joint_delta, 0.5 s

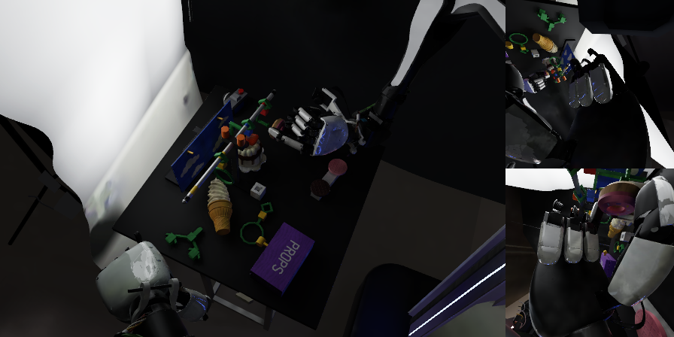R joints -64 -78 68 -9 87 -142, 442 -115 94, 83 28 -48, -13 -75 -65, 49, tips 35 108 72, 37 34 79, 22 74 7, 37 72 -7, 50 71 -23. L joints -18 -34 78 146 -45 -77, 457 319 203, -17 -55 -82, 95 -30 1, 76, tips 21 -122 80, 20 -20 83, 19 -76 9, 34 -74 0, 49 -77 -18. Camera 273 443 832, 21 -50 -84, -92 -40 0

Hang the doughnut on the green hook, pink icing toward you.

R518489546497498534452t500500500i500500500 L500500500500500500505t500501500l500500500
